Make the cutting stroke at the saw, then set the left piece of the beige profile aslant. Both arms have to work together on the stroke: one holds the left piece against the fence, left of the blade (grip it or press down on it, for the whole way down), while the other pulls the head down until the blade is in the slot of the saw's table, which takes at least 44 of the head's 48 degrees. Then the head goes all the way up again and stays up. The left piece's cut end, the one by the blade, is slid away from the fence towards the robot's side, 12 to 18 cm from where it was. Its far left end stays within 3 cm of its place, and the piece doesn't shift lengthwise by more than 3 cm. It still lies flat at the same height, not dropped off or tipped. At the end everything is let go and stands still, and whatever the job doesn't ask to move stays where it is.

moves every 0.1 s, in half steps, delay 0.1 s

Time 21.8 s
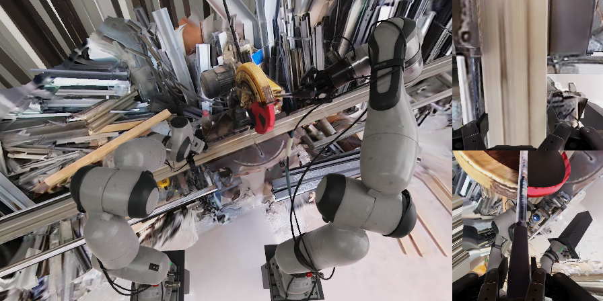C562 R562671391422561486558563449030e584652292 L456797392500600501540501408076e432658302

R500500498500498500494 L500496500
R500500498500498500487 L500496500498500500494
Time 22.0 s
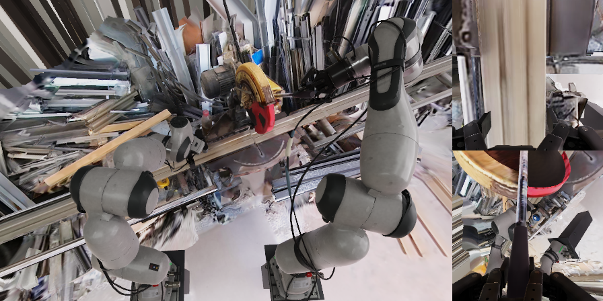C562 R562672391422561486559563449026e584652292 L456797392500600500540501408073e432658302

R498498500500498500492 L500498504
R498498500500498500474 L498498506498500500492
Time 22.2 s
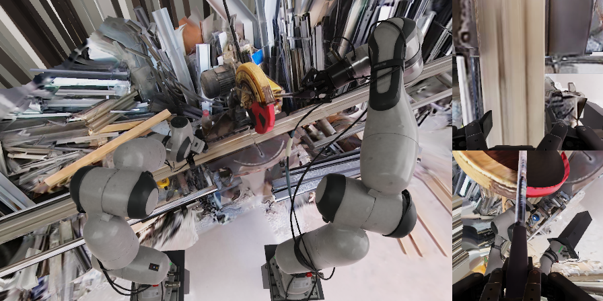C562 R562672391422561486559563449026e584652292 L456797392500600500540501408073e432658301

R498498500500498500474 L498498506498500500492
R498498500500498500474 L497498508498500500460
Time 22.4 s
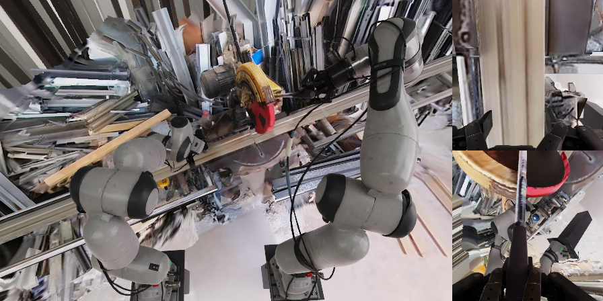C562 R562672391422561486559563449026e584652292 L456797392500600500540501408073e432658301

L497498508498500500460
R505514484506498502490 L497498508498500500460
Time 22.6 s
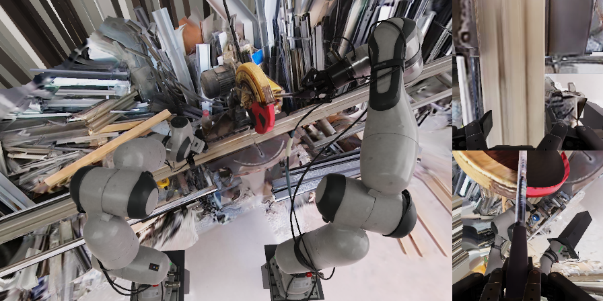C562 R562672391422561486559563449026e584652292 L456797392500600500540501408073e432658301

R510530469510498505490 L497498508
R522562444519498508490 L497498508
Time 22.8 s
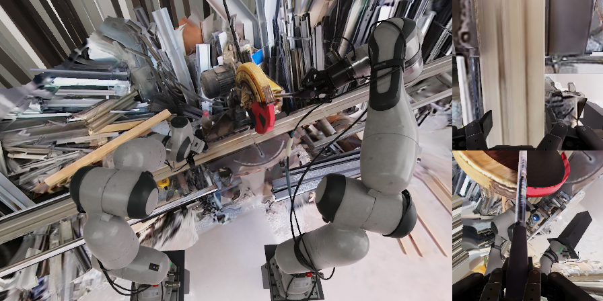C562 R562672391422561487558564450026e585651291 L456797392500600500540501408073e432658301

R532592418525498510490 L497498508
R542620399531500514490 L497498508
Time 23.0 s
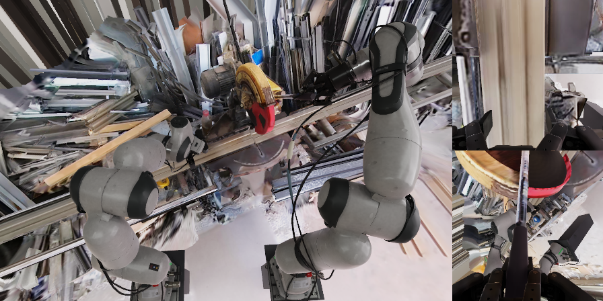C562 R563675388421560489557567453026e586651285 L456797392500600500540501408073e432658301

R545640389535500515490 L497498508
R545654391537500517490 L497498508
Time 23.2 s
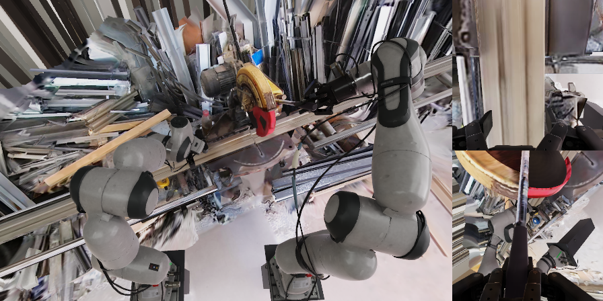C562 R566682382419558493556572459026e588651275 L456797392500600500540501408073e432658301

R544660395539500517490 L497498508
R542664403539502517490 L497498508
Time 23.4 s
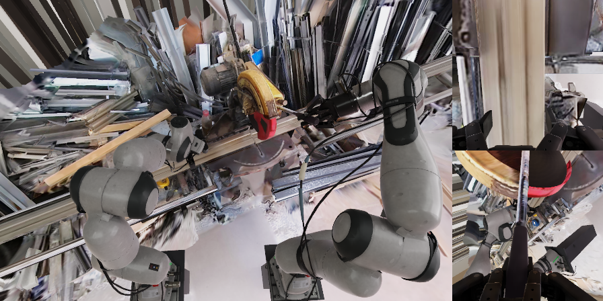C562 R569692375417556497553577465026e590652265 L456797392500600500540501408073e432658301

R537666411537502517490 L497498508
R534668422537504517490 L497498508
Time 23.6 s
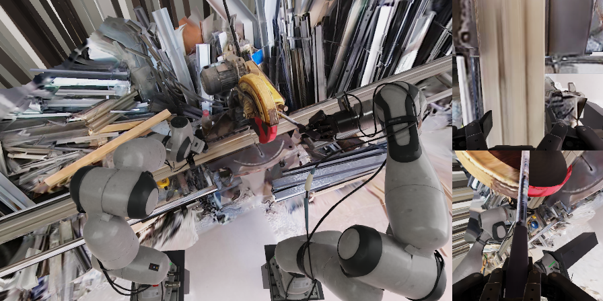C562 R572702369415552502550582473026e591654257 L456797392500600500540501408073e432658301

R530668430537504517490 L497498508
R527670440537504515490 L497498508
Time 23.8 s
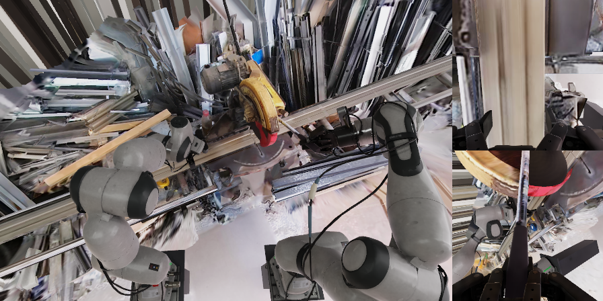C562 R574713363412548506546586480026e592655252 L456797392500600500540501408073e432658301

R524670448537506515490 L497498508
R519670457535506515490 L497498508
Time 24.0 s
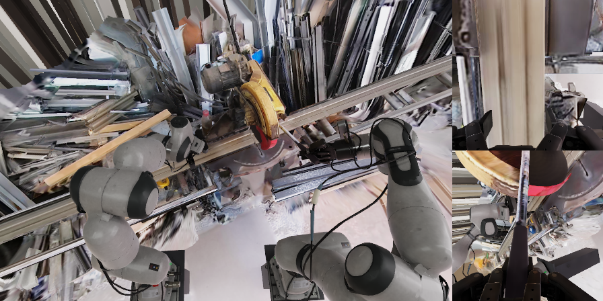C562 R576725359411544510543590488026e593656249 L456797392500600500540501408073e432658301

R517668463535506515490 L497498508
R512664473533504513490 L497498508
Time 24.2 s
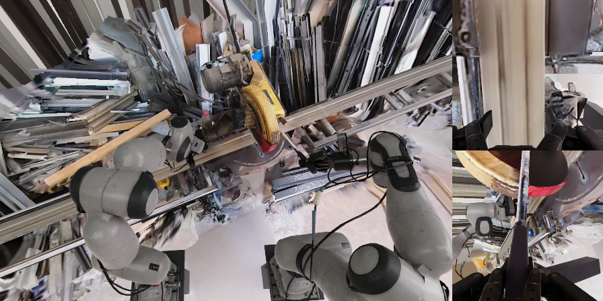C562 R577736356409539515539592495026e595657250 L456797392500600500540501408073e432658301

R510656479531502512490 L497498508
R507638487527500510490 L497498508
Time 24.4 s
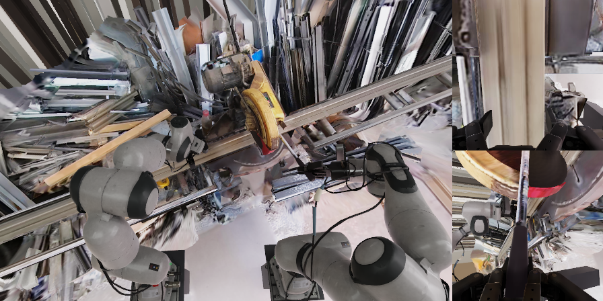C562 R578747355408534519535593503026e597656254 L456797392500600500540501408073e432658301

R505622490523500508490 L497498508
R502598496518500505490 L497498508
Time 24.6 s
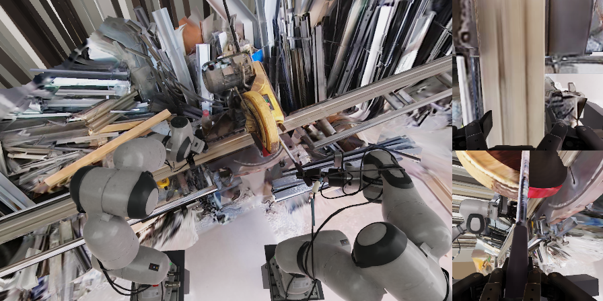C562 R578756354407530521533594508026e598654262 L456797392500600500540501408073e432658301

R502578498514500503490 L497498508
R502554498508498503490 L497498508
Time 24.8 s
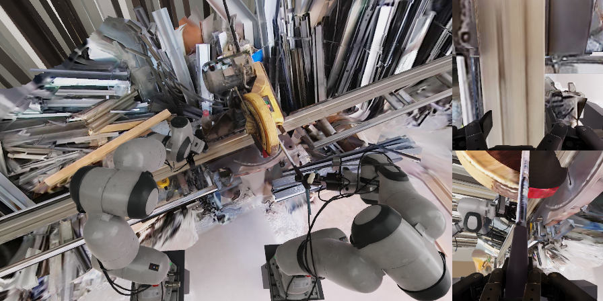C562 R578761354407528523531594512026e598653271 L456797392500600500540501408073e432658301

R500534500e471494594 L497498508
R500522500e479496563 L497498508
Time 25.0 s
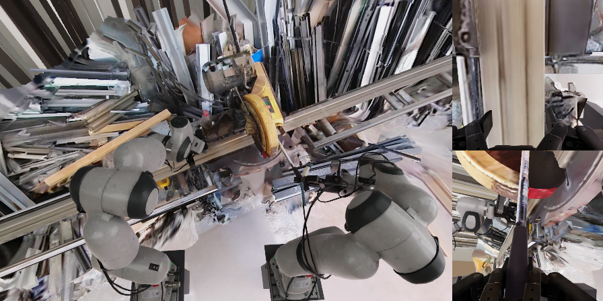C562 R578764354407527523531594514026e596652278 L456797392500600500540501408073e432658301

R500514500 L497498508
R500508500 L497498508
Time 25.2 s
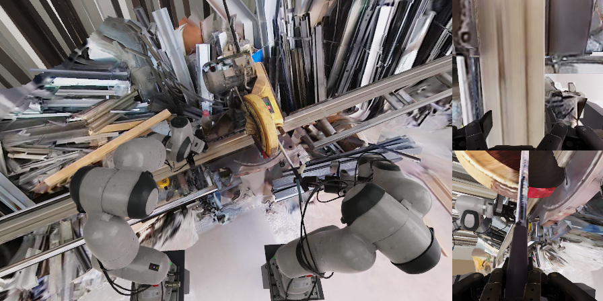C562 R578764354406527522531594514026e596652280 L456797392500600500540501408073e432658301

R500508500 L497498508
R500506500 L497498508
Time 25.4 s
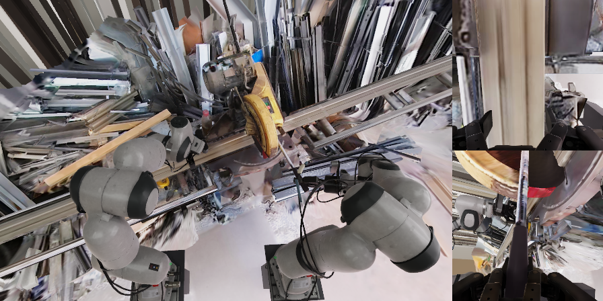C562 R578764354406527522531594514026e596652281 L456797392500600500540501408073e432658301

R500506500 L497498508
R500478502494500496490 L497498508
R500450502489500493490 L497498508
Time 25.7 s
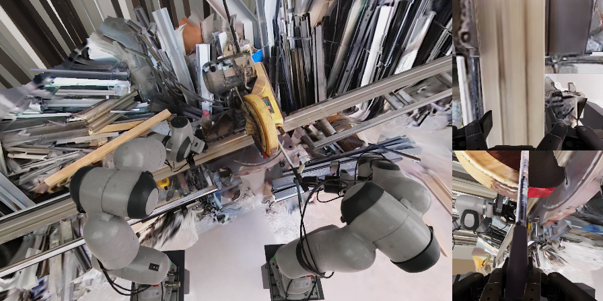C562 R578764354406527522531594514026e596652279 L456797392500600500540501408073e432658301

R500402506479500490490 L497498508
R497354512475504490490 L497498508
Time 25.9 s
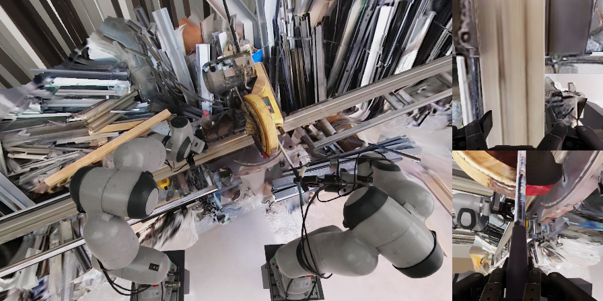C562 R578763353407533517535593509026e597653273 L456797392500600500540501408073e432658301

R492316519473508492490 L497498508
R490302527471510490490 L497498508
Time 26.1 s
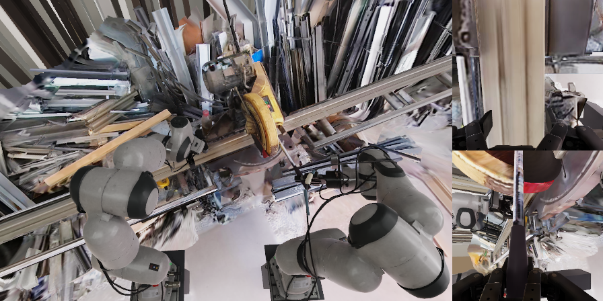C562 R578754354408537514538593503026e597654262 L456797392500600500540501408073e432658301

R485298539471510490490 L497498508
R482298545469508490490 L497498508
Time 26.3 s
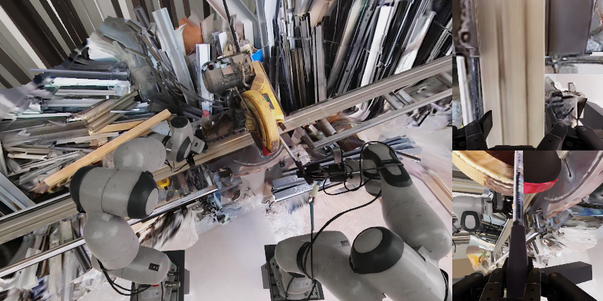C562 R577742355410542512542591496026e596656252 L456797392500600500540501408073e432658301

R478302554467508491490 L497498508
R475308560467506491490 L497498508
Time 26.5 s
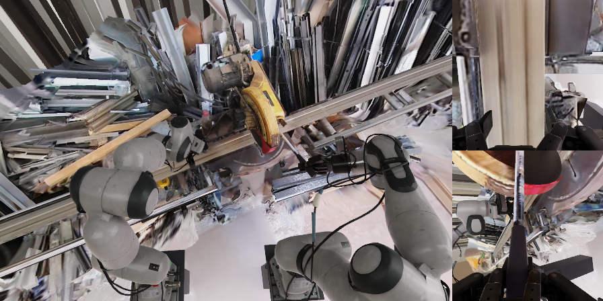C562 R576730358412547510545588488026e594657248 L456797392500600500540501408073e432658301

R471314568467506491490 L497498508
R468318576467506491490 L497498508
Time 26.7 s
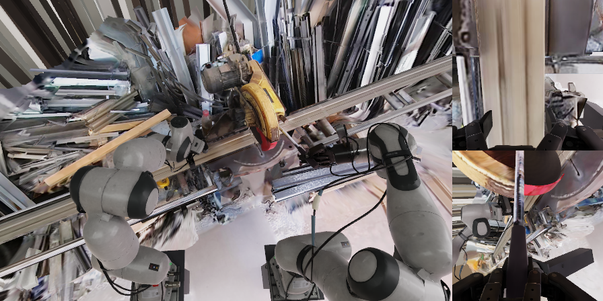C562 R575719361414551507549585481026e594657248 L456797392500600500540501408073e432658301

R463322583464504493490 L497498508
R461326589462502493490 L497498508
